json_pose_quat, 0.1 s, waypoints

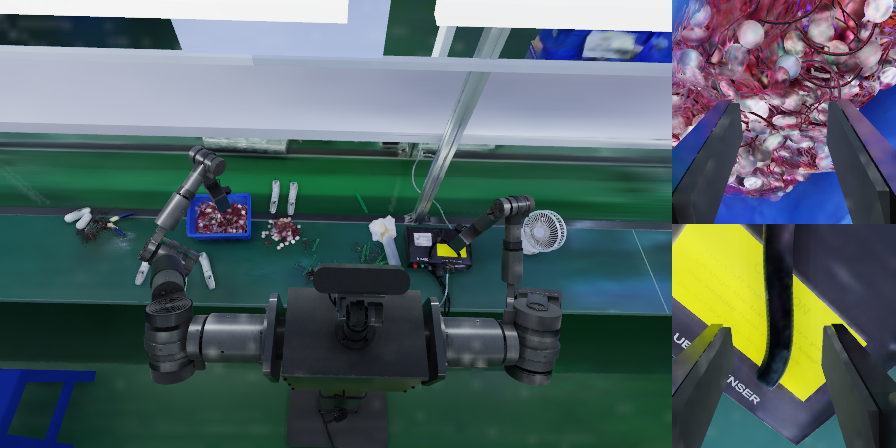R 429 -415 113, 9 10 -99, 63 -77 -2, 32. L 561 467 129, 1 0 -100, -82 -58 -1, 30. Camera -174 49 1324, 49 -1 -87, 1 -100 2
{"right": {"position": [0.429, -0.415, 0.113], "rotation": [0.031, -0.940, -0.334, -0.058], "gripper": 0.032}, "left": {"position": [0.561, 0.467, 0.129], "rotation": [0.004, -0.888, 0.459, -0.002], "gripper": 0.030}}

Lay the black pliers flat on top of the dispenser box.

{"right": {"position": [0.434, -0.440, 0.149], "rotation": [0.028, -0.940, -0.335, -0.066]}, "left": {"position": [0.559, 0.467, 0.126], "rotation": [0.002, -0.887, 0.461, -0.001]}}
